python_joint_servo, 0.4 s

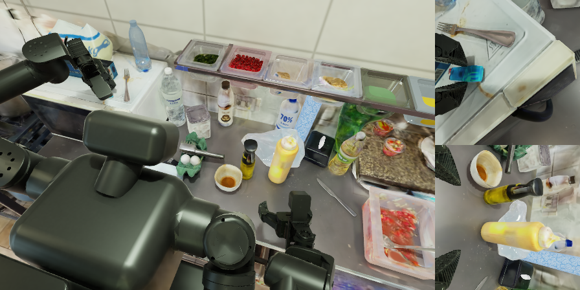R joints 58 -10 -48 -159 -32 45 30, 269 -333 190, 78 23 -58, 27 -96 -1, 95. L joints -113 83 -100 -116 -20 -7 -85, 470 420 320, 38 25 -89, -74 66 -13, 26. Camera -148 -243 959, 59 19 -78, 30 -95 0
right.servo_j([1.019, -0.169, -0.843, -2.780, -0.551, 0.788, 0.532])
right.gripper.move(0.095)
left.servo_j([-1.967, 1.451, -1.749, -2.031, -0.357, -0.121, -1.486])
left.gripper.move(0.026)

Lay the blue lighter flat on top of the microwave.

left.servo_j([-1.965, 1.451, -1.752, -2.039, -0.360, -0.105, -1.485])
left.gripper.move(0.040)
